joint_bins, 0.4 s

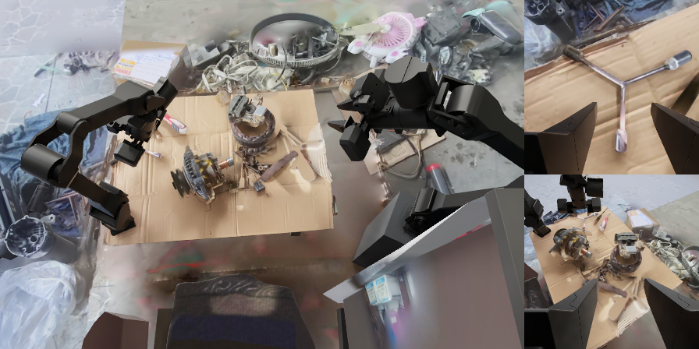R joints 1 62 83 -59 2 2, 131 -136 333, 36 69 -62, 89 -46 0, 43. L joints 38 85 50 -61 -21 -98, 214 364 56, 7 37 -93, 94 -32 -5, 50. Camera -282 12 990, 39 1 -92, 1 -100 -1

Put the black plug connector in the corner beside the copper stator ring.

128 128 128 128 128 128 124 126 126 133 120 128 126 149
